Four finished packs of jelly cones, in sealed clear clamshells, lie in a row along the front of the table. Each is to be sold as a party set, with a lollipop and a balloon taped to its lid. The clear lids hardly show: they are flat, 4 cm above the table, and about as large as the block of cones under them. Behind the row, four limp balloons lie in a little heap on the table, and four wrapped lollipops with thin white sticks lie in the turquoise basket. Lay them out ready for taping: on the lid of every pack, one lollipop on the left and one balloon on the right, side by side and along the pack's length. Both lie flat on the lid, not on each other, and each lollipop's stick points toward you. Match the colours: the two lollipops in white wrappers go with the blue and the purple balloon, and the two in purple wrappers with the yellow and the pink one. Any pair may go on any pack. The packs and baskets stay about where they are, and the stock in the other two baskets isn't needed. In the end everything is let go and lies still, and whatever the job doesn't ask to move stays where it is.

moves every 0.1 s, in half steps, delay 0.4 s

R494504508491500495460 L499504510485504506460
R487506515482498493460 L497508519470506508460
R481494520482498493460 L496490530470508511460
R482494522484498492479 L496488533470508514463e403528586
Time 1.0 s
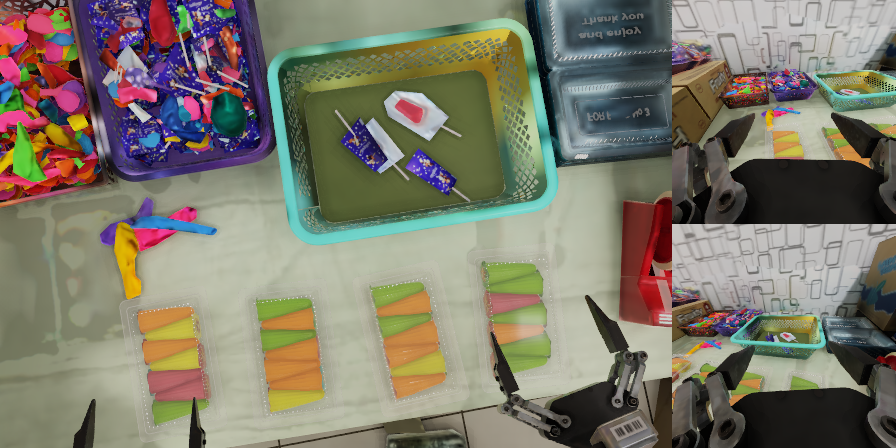C586 R548654239464523590593500537102e610635088 L450659217497527596600500503101e453635056

R478494523484498492490e511530571 L499490533470510514475e246438624
R480494525484498492500e515530582 L502492533470512514487
R475494524484496492500 L495512525459514521500e221320700
R477496525484496492500 L484518523455514525500e285306717
R481502523482494485500e633422694 L468516526456514528500e350308705
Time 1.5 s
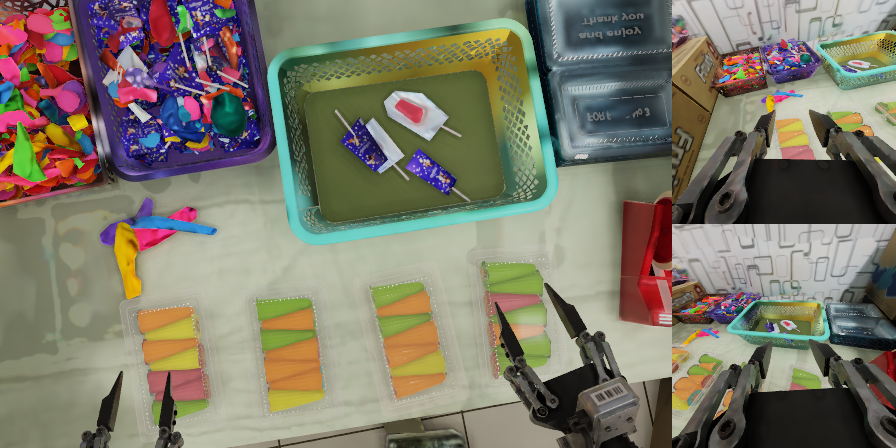C586 R546658242466541585593500537053e611640099 L449662222499552585600507497043e437637071

R480504525482494487500e584426677 L457512529459514531500e405310689
R478500529485494487500 L457510532459516528500e442306678
R478502529485496487500 L455510535457518529500e469286677
R477502530483496489500e509438633 L443508541456520531500e498250683
R480502533482496487500e503430628 L436506546453522534500e530226686
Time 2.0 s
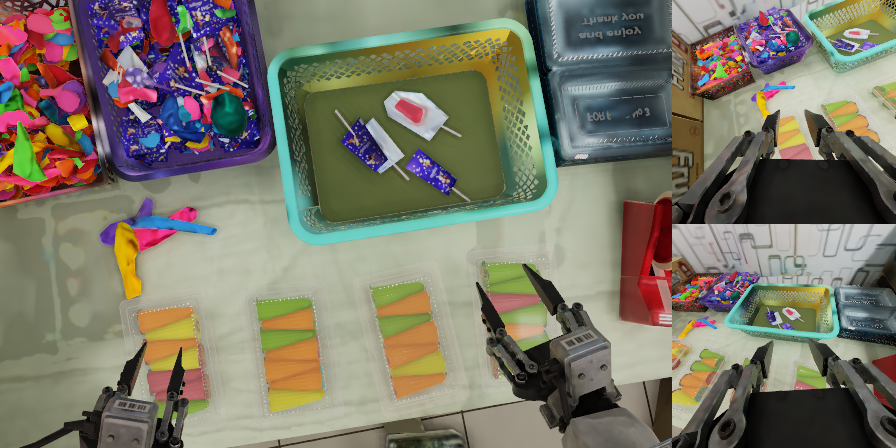C586 R541660247468559574592501539052e632633134 L453664228503573569597514481035e391608109

R484502538485496487500 L419500550454524537500e563212680
R479502537485494487500 L399494559458526541500e596212666
R478506536483494489500e480424603 L382484566464526540500e618240640
R480504540485496487500 L386478569471526538500e628296609
R481506541483496486500 L414478566481526529500e603386573
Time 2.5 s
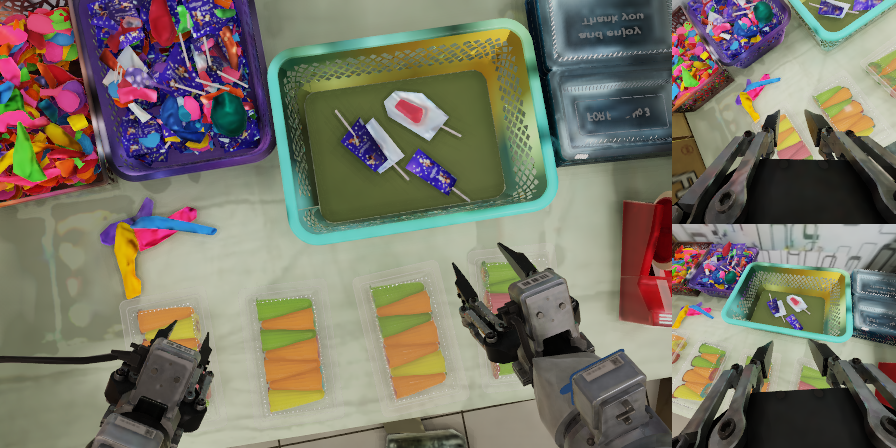C586 R535662252472574561591500542052e637618168 L460669232507588548591514460035e388578140

R475508542485494487500e460404592 L463500542482528516500
R477506549485492487500 L480508533484530510500
R477508549485492487500 L486506535485532508500e576474550
R475510555486492486500 L487508531486532507500e581474549
R475512555486490486500e407360571 L482504534490534509500
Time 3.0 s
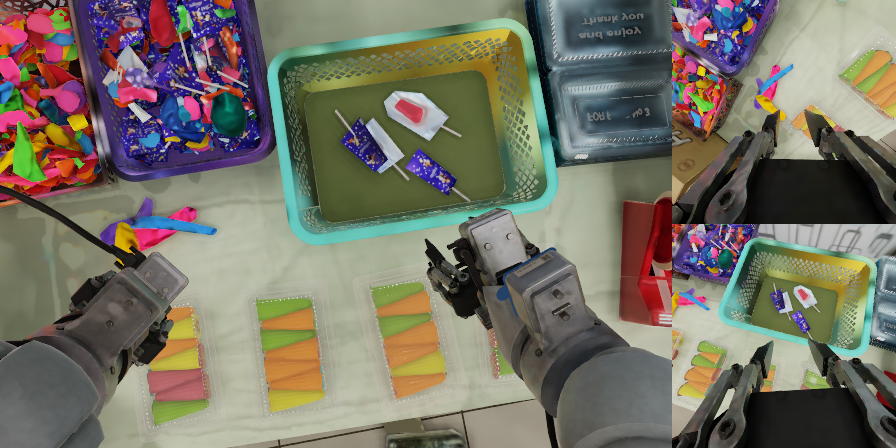C586 R528665259477586545588499547052e629600192 L447668243496597522571518432035e411538169

R476512563489490485500 L482504531489534507500
R481512570493490486500 L490508531491534505500
R478514567495488488500 L488508529493534505500
R479514566497486487500e357408519 L491508526493536502500
R483514564501488490500e377444510 L492508525493536502500
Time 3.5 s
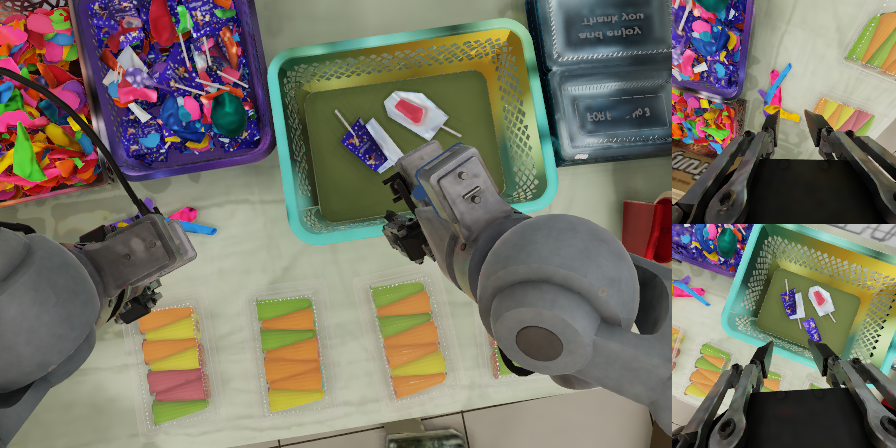C586 R518669268481594527583500556052e610572211 L446670250495599510545511411035e427534180

R490514559504490493500 L492508525496532505500
R496510539504494495500 L494506516497520503500e494522508
R496520517e462502502 L494506513496522502500e485526503
R498526509e465502502 L502506517498526499500
R504522508 L504506517500522500500
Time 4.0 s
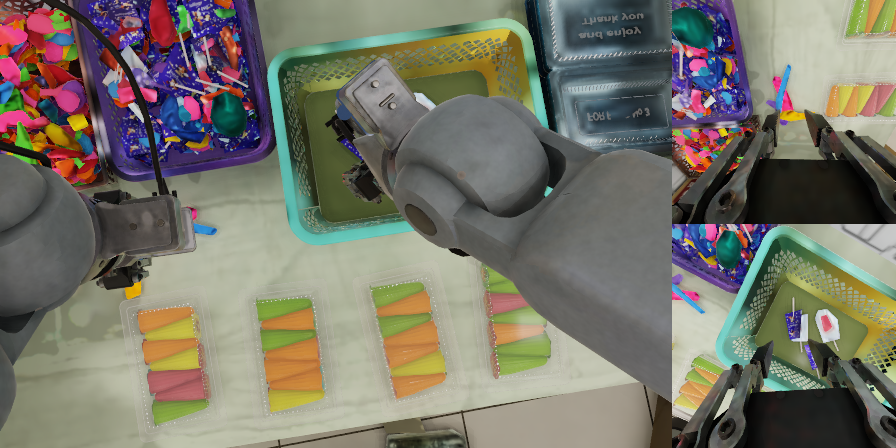C586 R509673281485597520574498567052e580551218 L444672257495600505513506401035e434538186

R503510505 L501510508499512502500
R500504500 L497514503499506502500e487522503
L496516502500504500500e482524500
Re481490497 L503516503500504497500
Re480488496 L503514503
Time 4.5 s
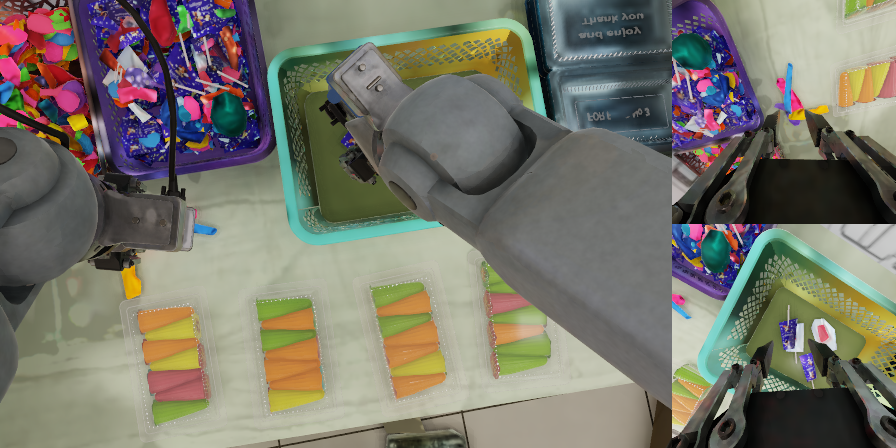C586 R509678285486597521573496568052e572552218 L444674261495600505493504400035e434542188

R502498504 L500514503500504500500
L502510504
L500504503e493512499
Le491508498
hold
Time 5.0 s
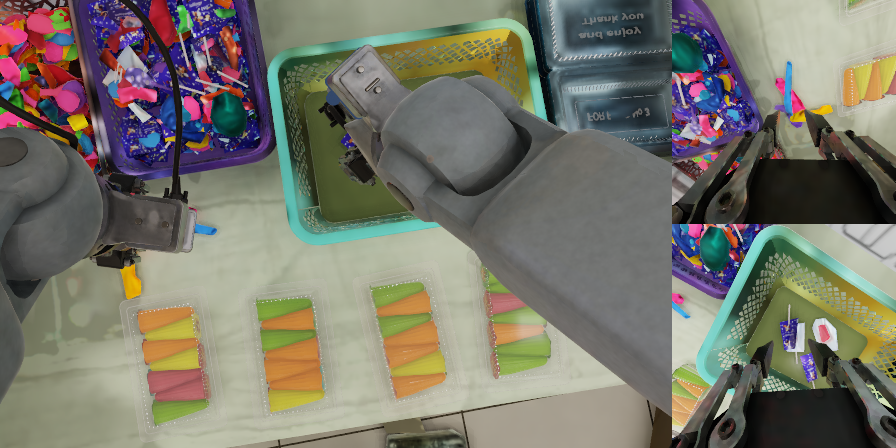C586 R508678285486597521573496568052e570551218 L443677261495600504488504401035e432546189

hold
hold
hold
hold
R500524503496500499500 L499526502497502500500
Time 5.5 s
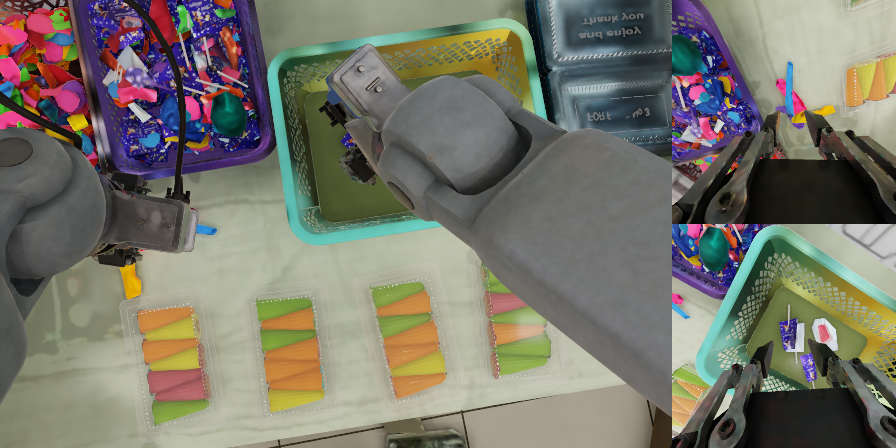C586 R508678285486597521573496568052e570551218 L443678261495600505487504401035e432548189

R499546504493502499500 L497546503
R502552504493502499500 L497550503496502499500
R502542504 L496538505e495544506
R503534505496500499500 L495530506e490538502
R502530501 L502526501
R502524504 L502520501
R502520501 L499516504
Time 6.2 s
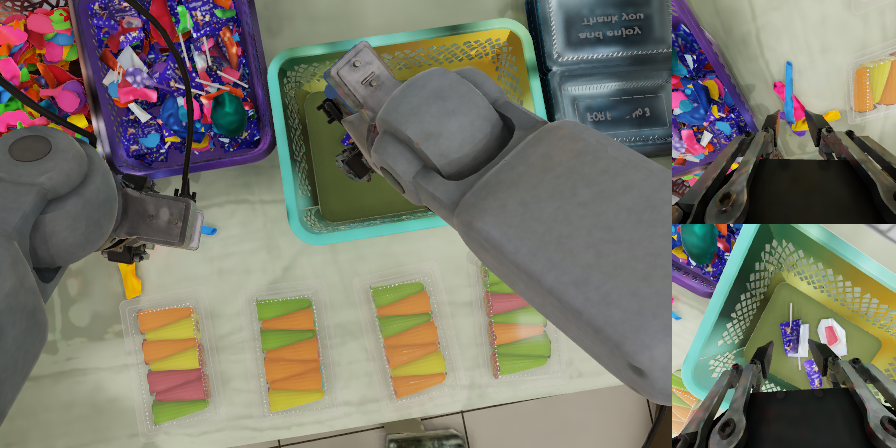C586 R508685286486597517574499567052e567557219 L443686262495600502486501401035e433554191

R502518501 L499514504
R500518500 L500514503
R500518500 L502514501e491524498
R500516500 L502512501e490526497
R500510500 L504508501
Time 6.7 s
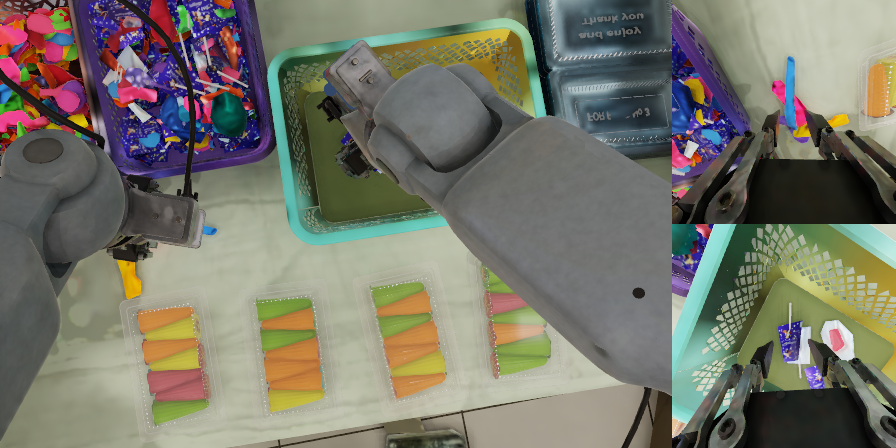C586 R507691287486598516574500567052e564562220 L442691262495600502486501401035e432560192

R501506498
R501504498
R503504497
R503504497
R503504497
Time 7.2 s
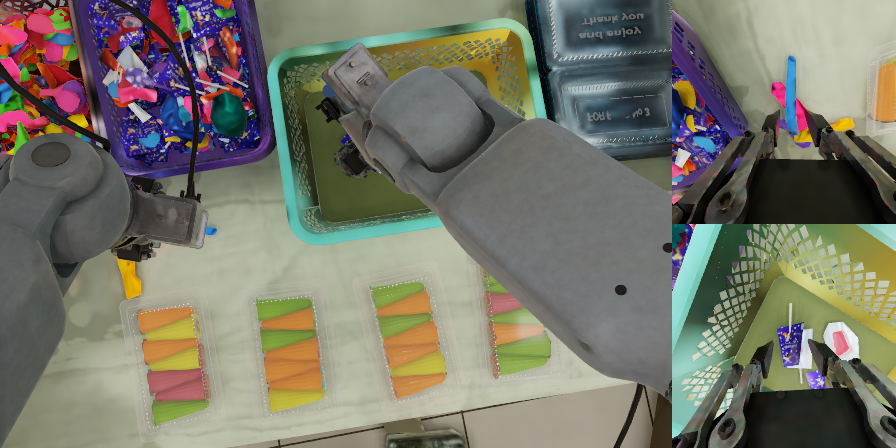C586 R507693288486598516574500567052e563565220 L442694262495600502486501401035e431564191

R503504497
R501504498
hold
hold
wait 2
R502498501500502500460 L500500500497500500465
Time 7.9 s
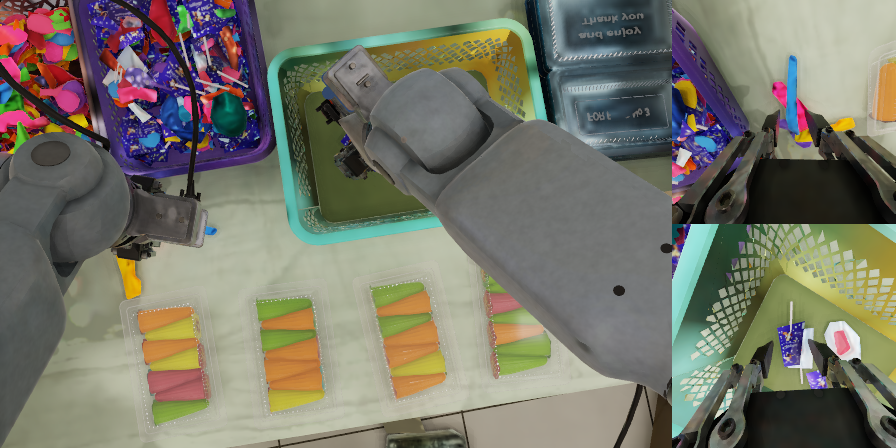C586 R507694287486598515574500568052e563565220 L442694263495600502486501401035e431564191

R500498500500502500460 L500500500499500502465
R500500500500500500460 L500500500500500500478
R498500499500500500470 L498502496500500500486
R498500499500500500470 L497500497500500500486
R498500499500500500470 L498500499500500500486
hold
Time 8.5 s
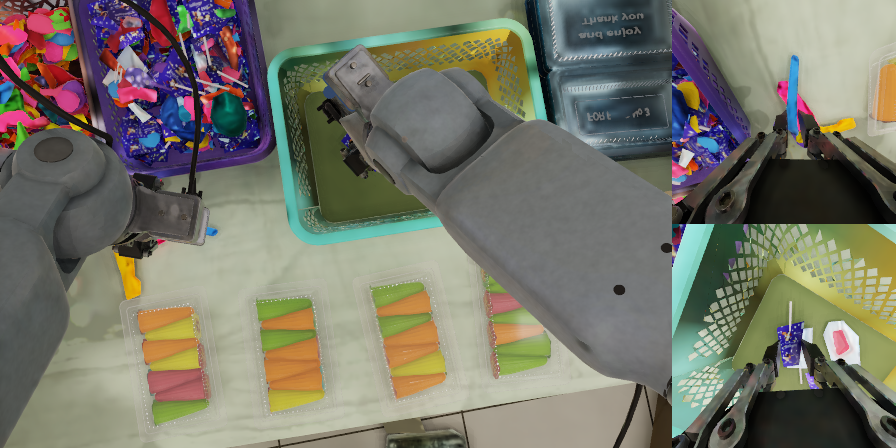C586 R507694287487598516574499567030e563565220 L443694263495600502486501401015e431564192

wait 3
R501486498 L500484500
R503472497 L500470500
R507456495500496500490 L508454496500492500490
R508450494498492499490 L518448491500486500490
R508456491498480496490 L531458484504478498490
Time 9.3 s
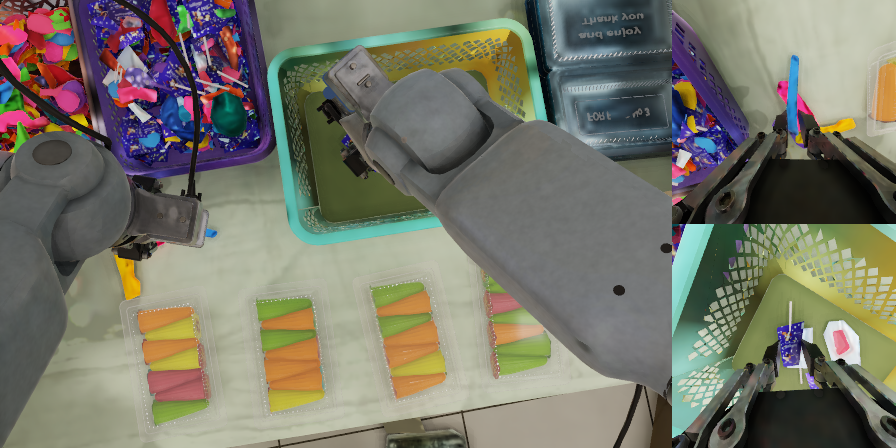C586 R507694287487598516574499567030e564564220 L442694262495600502486501401015e431563191

R511464493501472493490 L535470480504470498490e468482479
R508482496501482496490 L525486482501482498490e476498485
R507484498501486496490 L529490487501486496490
R511486493499482494490 L524492486503482497490
R507482495500484497490 L523488488504482498490
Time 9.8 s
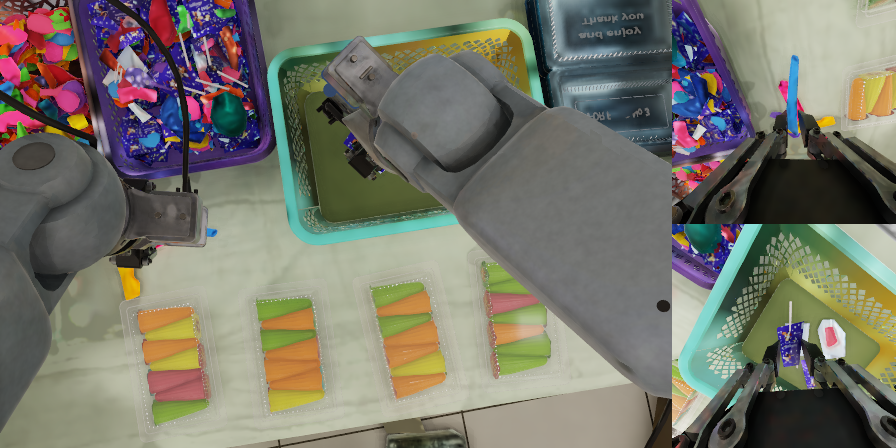C586 R509683285487598513564498577030e565555219 L445684259494600502503502400015e427556189

R507486498500488497490 L520490491501486498490
R508488496500488497490 L515494497
R508488496500486497490 L507496504
R509488495500486497490e490480494 L505498504e512484505
R509488495500486497490e490480494 L505498504e515482504
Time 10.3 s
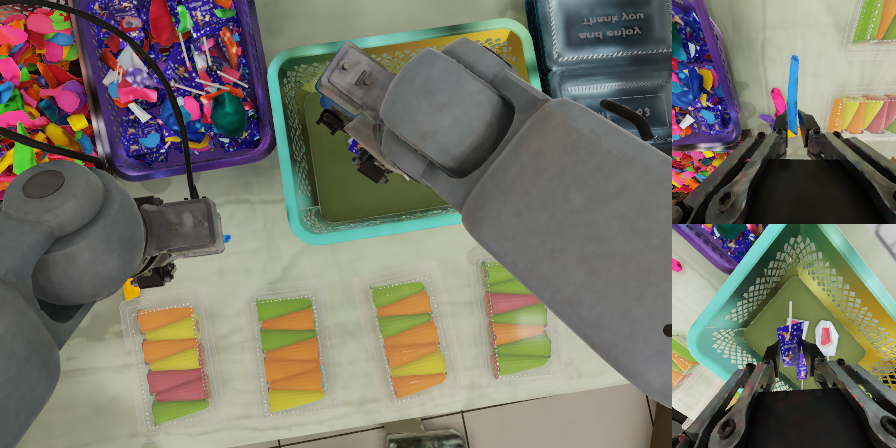C586 R510679284488599511554497584030e564551218 L449682255495600502517503401015e424555186

R511490496501488496490 L496496505
R507494501
hold
hold
hold
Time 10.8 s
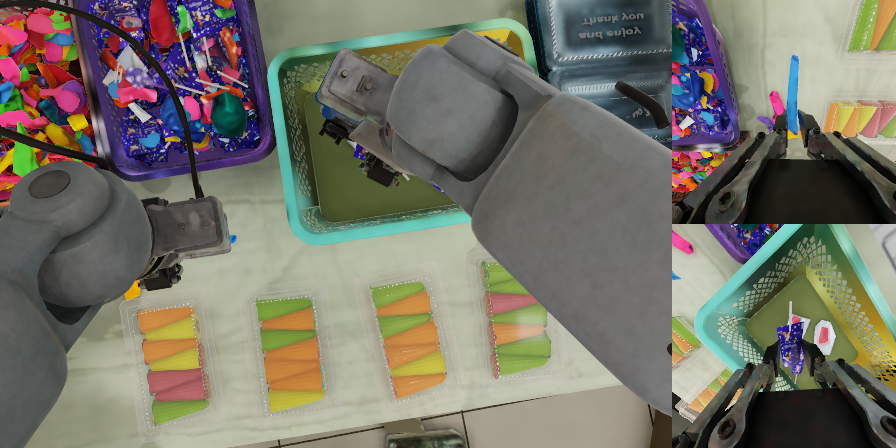C586 R511677282489599510544496590030e563547217 L451682255495600502518503402015e425553187

hold
hold
hold
hold
R504484495500484497490 L510500491503490500490
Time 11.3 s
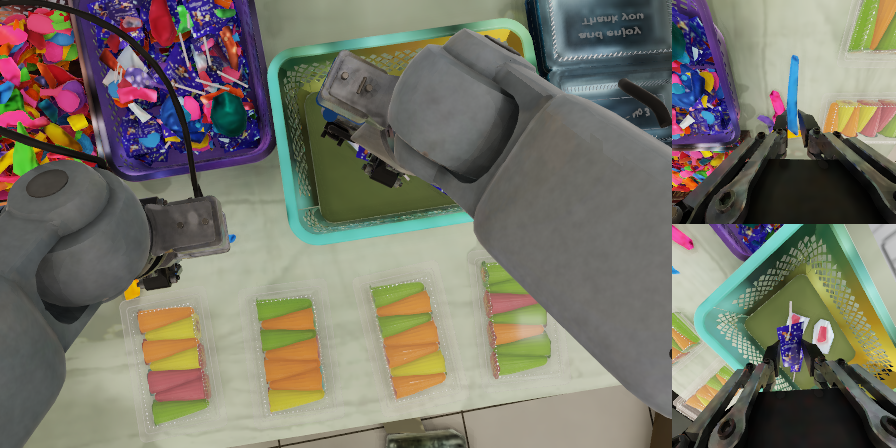C586 R512676282489599510543496590030e563546217 L451682255496600502518503402015e425553187

R508468491499468494490 L521498481504478498490
R517468483499464494490 L530498470503474497490
R523476475499464494490 L531498472503474497490e495484493
R530486467497464495490e529478496 L531498472501476496490e501482496
R531490466497464495490e538486498 L523498472501476498490
R522494464497464497490 L523498472501474498490
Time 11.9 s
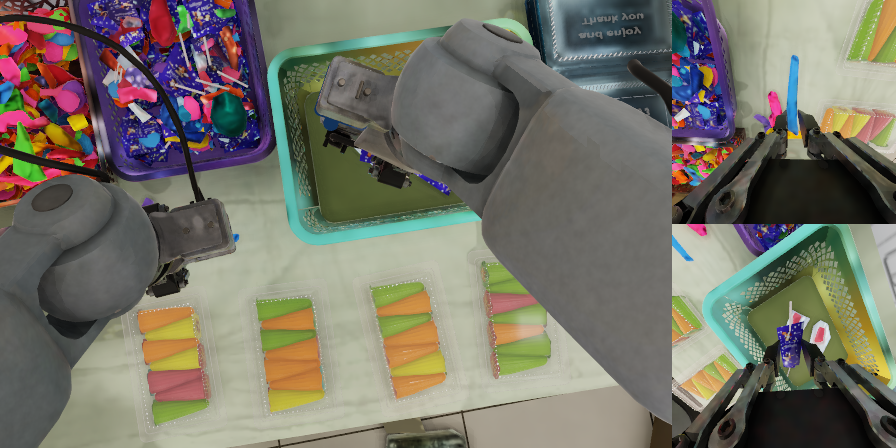C586 R513672281490599508528495596031e562543215 L452681253495600504529505405015e424552186

R519494461497462497490 L523498470501476498490e533454504
R528496463495462496490e538492498 L520498473503476500490
R532498464495464496490e548498501 L516498472502476501490
R519500461494464501490 L523500470501476498490e520474501
R519502459496462499490 L523498472501476498490
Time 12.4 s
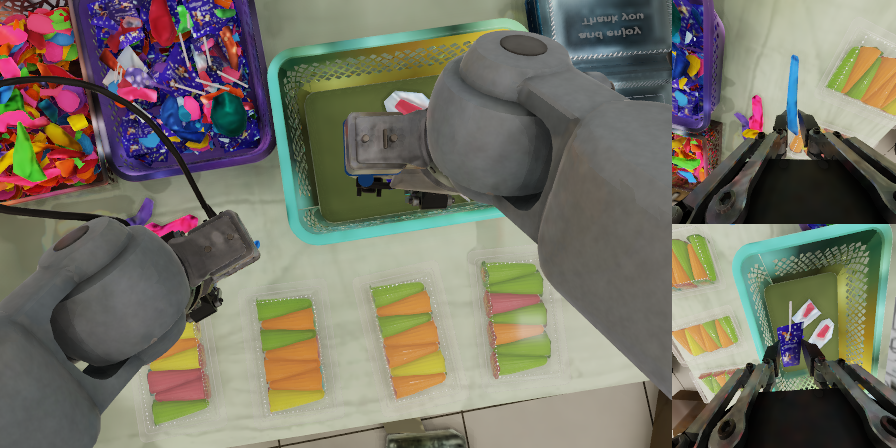C586 R520669274493600504493495600031e568537214 L461681247498600506553506415015e424548185

R527500465497464497490e537496497 L522498471501476498490
R531500463495464496490e545502499 L527498471501476496490e516478500
R519502461494464501490 L530498470501476496490e529470503
R518502460494462501490 L519498474503476500490
R527500465494464501490 L520498473501474498490
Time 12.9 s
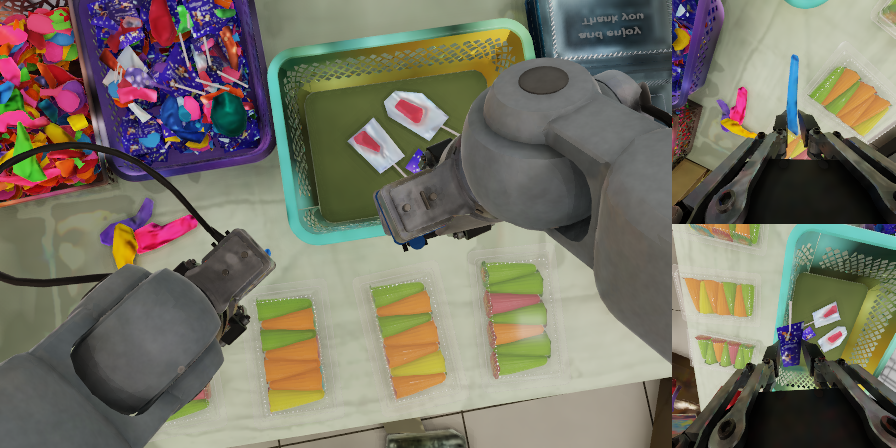C586 R527668266496600500458499591031e574534213 L466680241498600508572507431015e429541185

R531500466496464499490e538500495 L527498471501476496490e516484500
R531502463496464499490e541502495 L530496473501476496490e516484500
R519502459493464502490 L524498471501476498490
R521502463493462502490 L526500472501476496490
R525502466496462502490 L530498470501476496490
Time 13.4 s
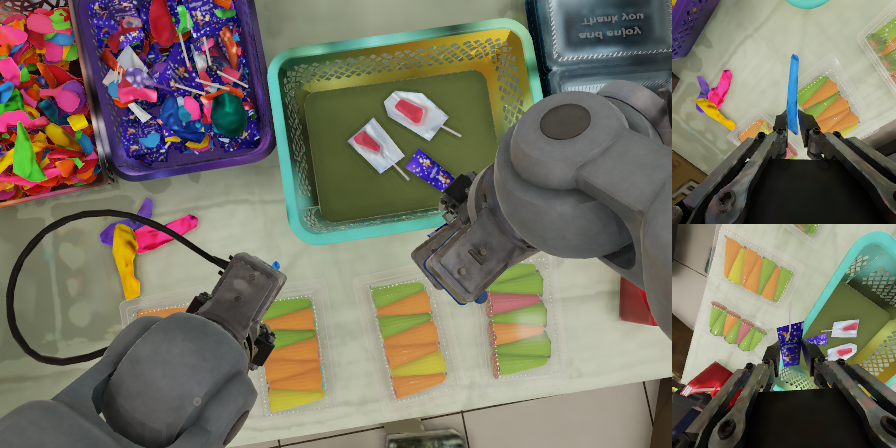C586 R535668258499600495429503571031e582533212 L473680234499600509587505451015e432537185

R527506465496464502490 L527498473501474496490e473520495
R525508464493464502490e529506496 L530498473501476496490e458534494
R524512465493464502490e533512498 L536502470501476493490
R519516464493464505490 L537502468501476493490
R514522462493464505490 L531502469499476494490e464544496
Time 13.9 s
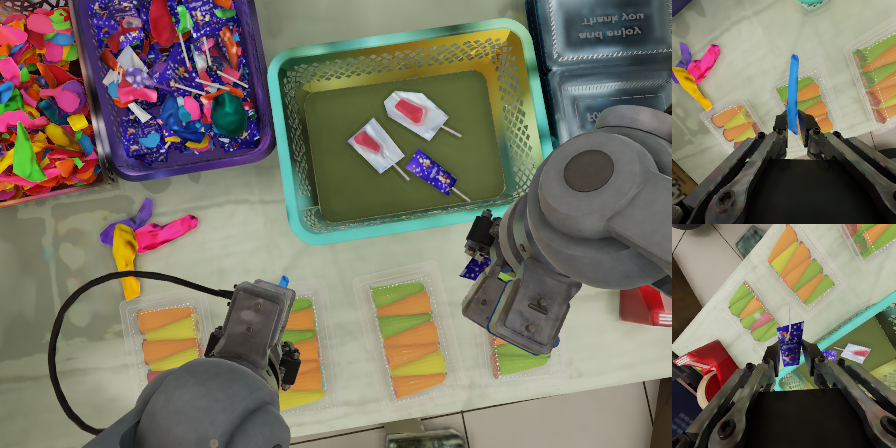C586 R542669249501600491409505541031e589532210 L479679228499599511596504474015e433535185

R517526464492464504490 L530504470499476494490e453560494
R514532467492462504490 L538508470499474492490
R513536472492464504490e524538509 L537508471501474493490
R505536475493474505490e521540509 L526514478499484494490e464574493
R497534482495484506490 L523520482498496496490e474564497
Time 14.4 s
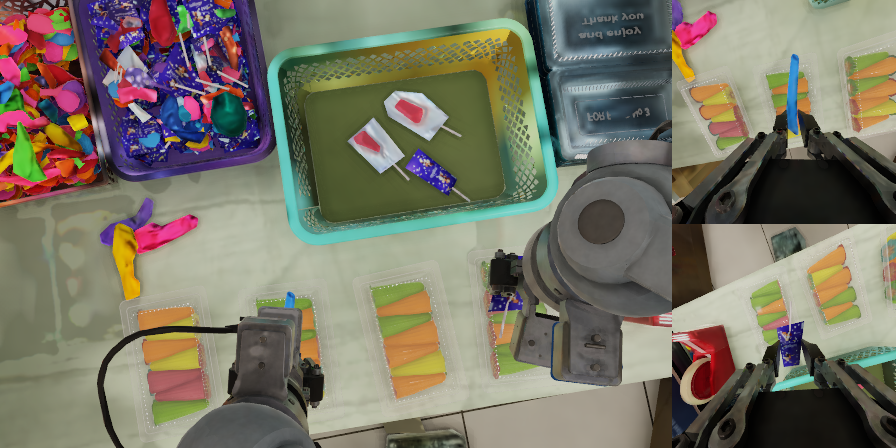C586 R548672242503599487400504507031e595535210 L485679223499599513600501498015e425543184

R496526486495486503490 L515518492
R498520490496490502490 L511512496
R495516496 L504510501e479546491
R494516495 L504510501e475558487
R494516495 L507512495
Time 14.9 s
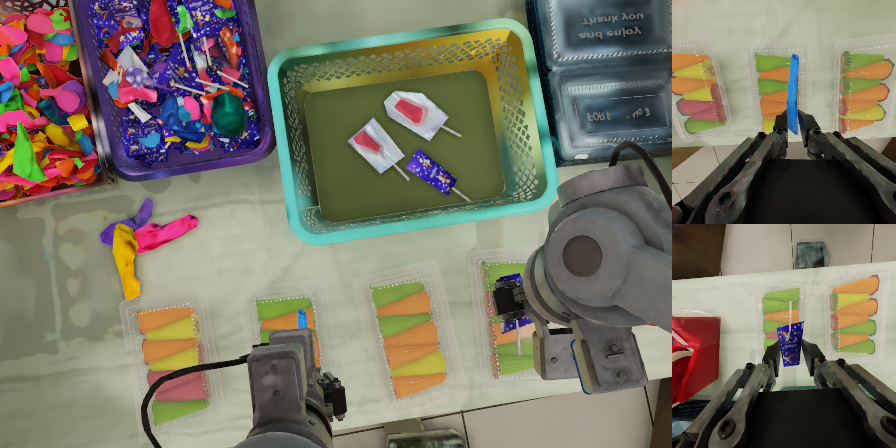C586 R551680237505598483402502481031e598541211 L491682218501599514599497512015e418559183

R495516496 L506508499
R495516496 L502508501e486538488
R495510496 L503506503e483546486
R494504498 L505506497
R496502499e492494501 L506502499
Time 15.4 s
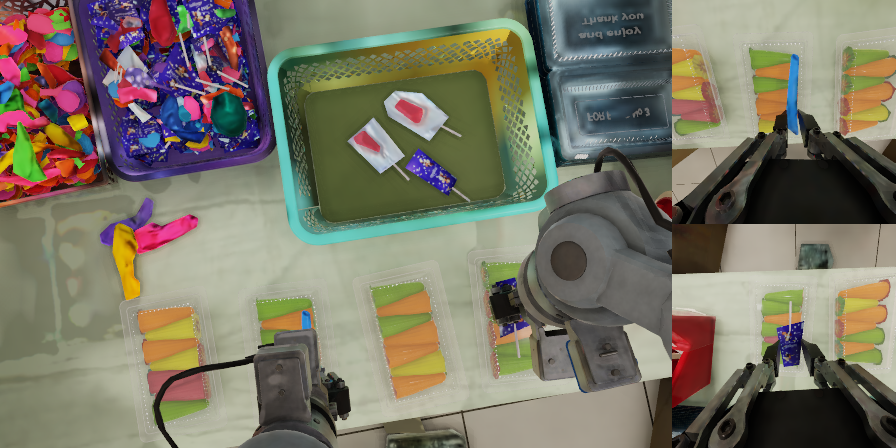C586 R551684236506598482402502478031e597544213 L491685218501599514599497513015e415567182

R496502499 L500500500
hold
hold
hold
hold
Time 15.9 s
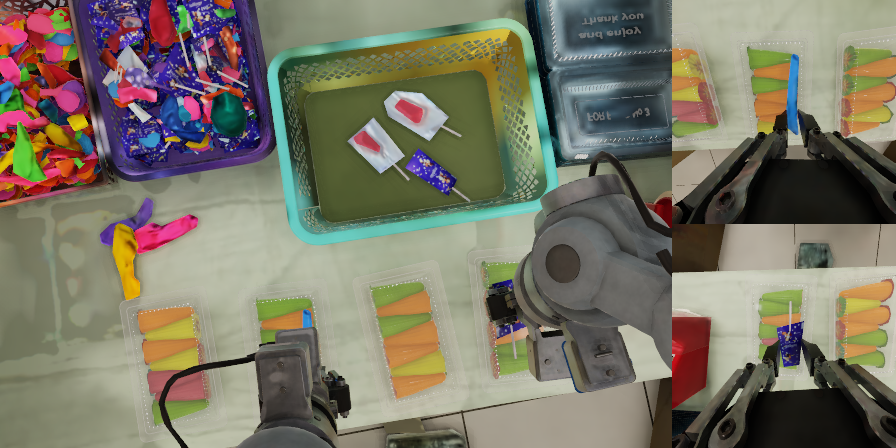C586 R551686235505598482402501478031e596545213 L492686218501599513599497513015e413573180

hold
R497500500500500500514 L501500498500500500514
R498500499500500500510 L501500498500500500510
R500500500500500500508 L500500500501500498507
hold
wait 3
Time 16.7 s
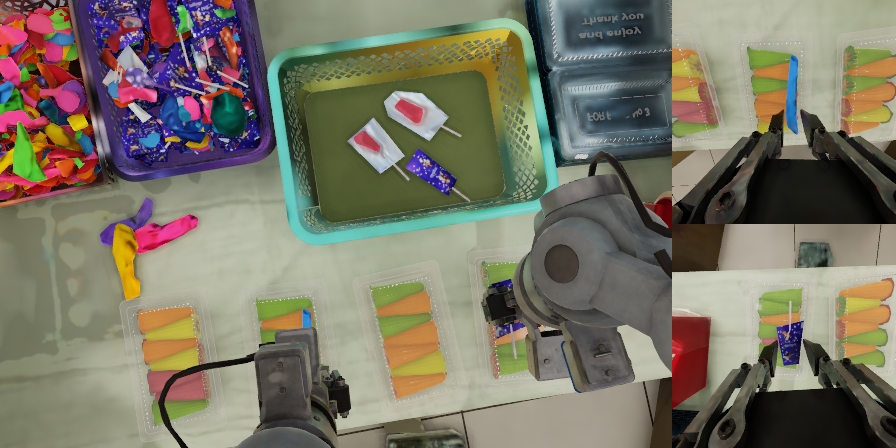C586 R551686235505598482402501478039e596545213 L491685218501599514599497512024e413573180

R499490502 L503484497
R499480504 L499466494
R498466509502498501500 L477458515500514500500e469502472
R497458510503496503500 L459462531500530500500e458504460
R487452525509490505500 L444478542501534498500
R474450538512486507500 L444486545503536500500
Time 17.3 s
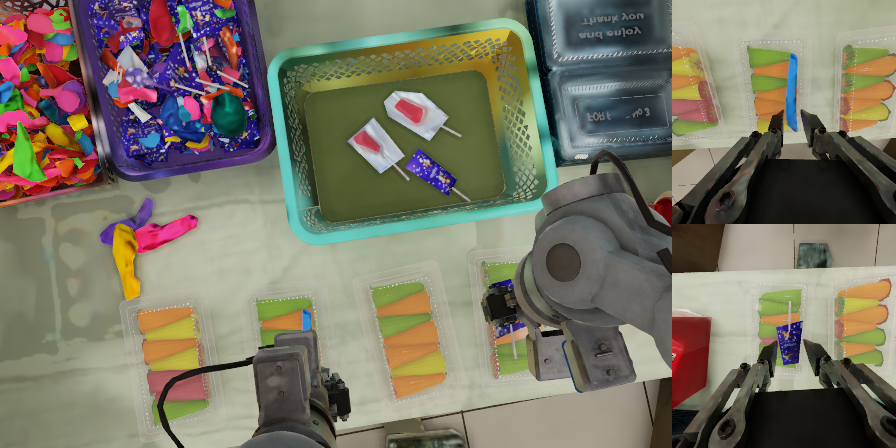C586 R550685236505598482402501478039e596544213 L492684217502599514599496513024e412572179

R460460548511484509500 L438492547503532500500
R457472555511484509500 L441494542503532500500
R468484541508490506500 L456496528502520501500e498452496
R467494540508490506500e474498507 L457496529502520501500e526394516
R458498551510486506500e465500510 L447496539503530503500
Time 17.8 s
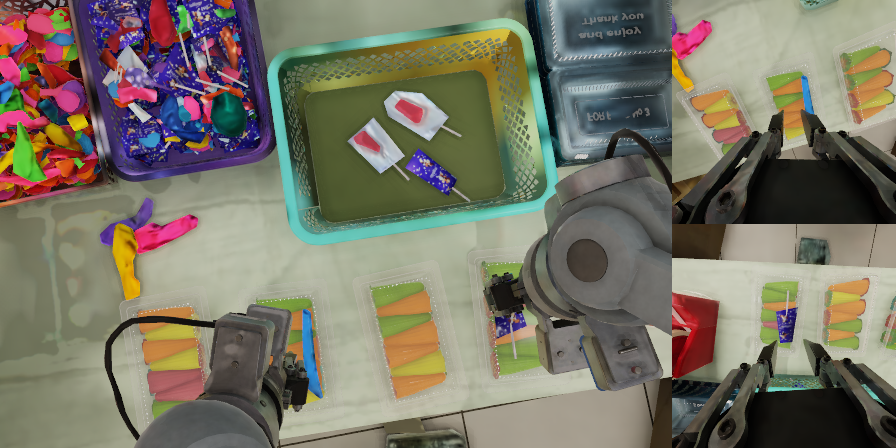C586 R547674242502599488404499471039e598538210 L481677225507599513598496483024e405569172

R472498539507490504500 L439494535503520505500
R471500541507492504500 L443496531502520504500
R461500550509488505500e467508512 L446498533504530501500e520456504
R464500537507490504500e464498506 L450496532505520504500
R471502541509490502500 L452498530503518503500
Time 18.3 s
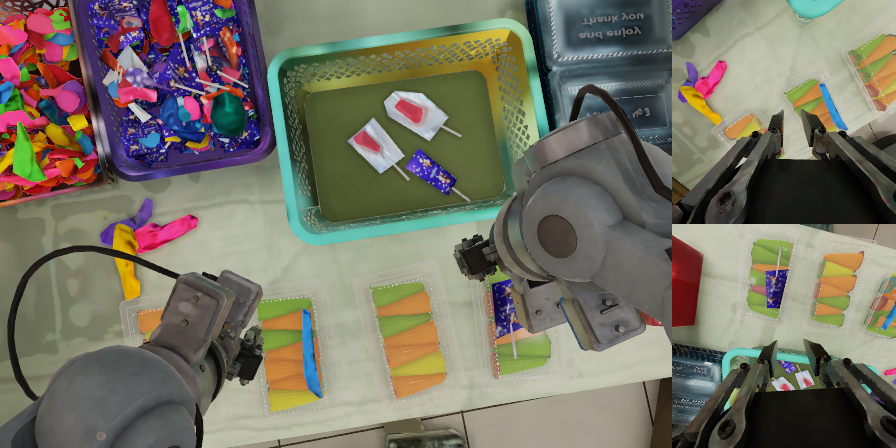C586 R538671254497600496409496460039e593538212 L471677233512599512591494459024e407554172

R466502553512488505500 L452496536503530500500
R470500540509492505500 L455496533503520500500e527468512
R465502539509490505500e462500505 L455496533504518501500e536462517
R456502552510486506500e452504507 L445496535506530502500
R474500544509490502500 L449498530504520501500
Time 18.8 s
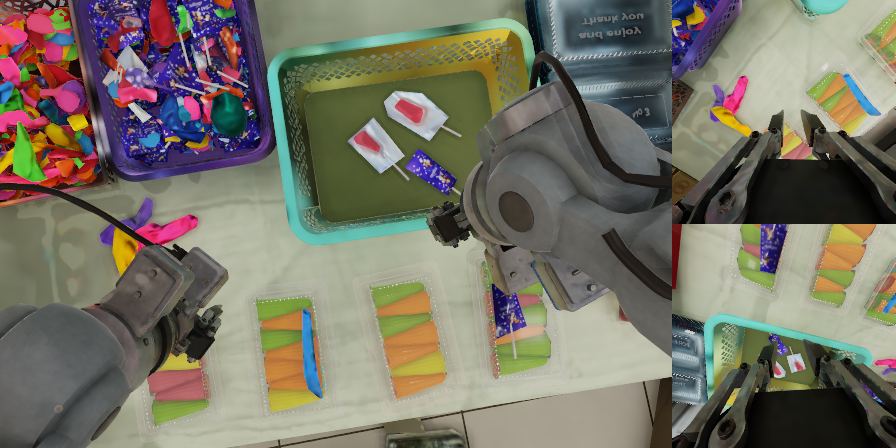C586 R530671265494600504413496451039e587540214 L461676240514598512578496438024e410546173

R476506545509492502500 L452496533504520501500
R465510549510488503500 L453498534506528499500e518498515
R465508539509490502500 L454500530504518501500e515498513
R473512532509492502500e468512504 L455500525503518503500
R474518528507492504500e469514506 L464500525504520501500
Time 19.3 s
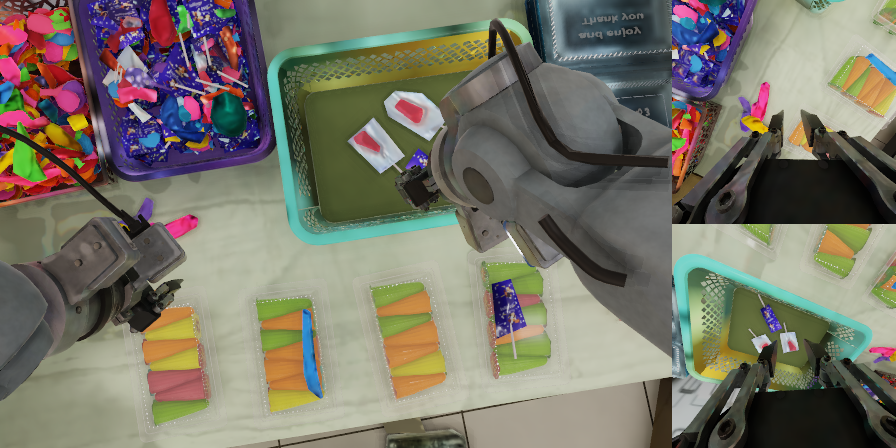C586 R522671275489599511419497442039e580542215 L451676247518598512562498422024e414542175

R484520526507492501500 L463500526504516501500
R489518522506494499500 L471500520504514501500
R491510511 L481502513502508501500
R495512506 L489508507500504500500
R496516505 L494514508502504501500
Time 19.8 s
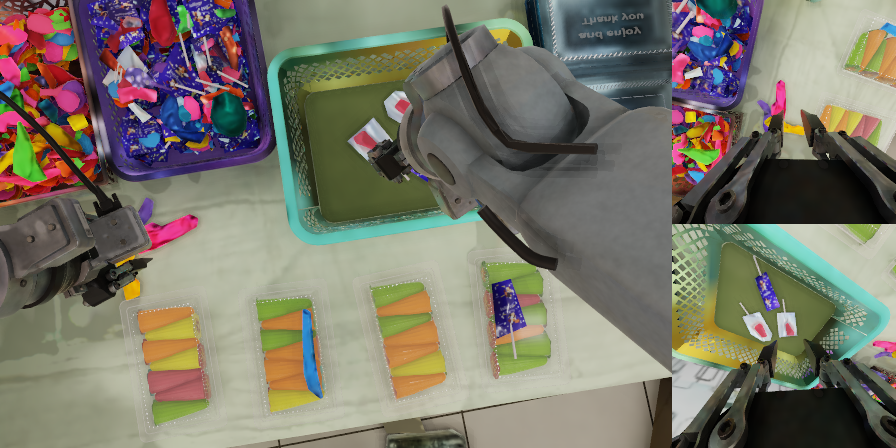C586 R514673284485597517424500435039e573546217 L442676254521597511545500411024e417543178

R497520503 L492514506502504501500
R497518503 L494512508502504501500
R497516503502498501500 L491512508502504501500
R497516503 L492514506500504500500
R500512500 L493510505
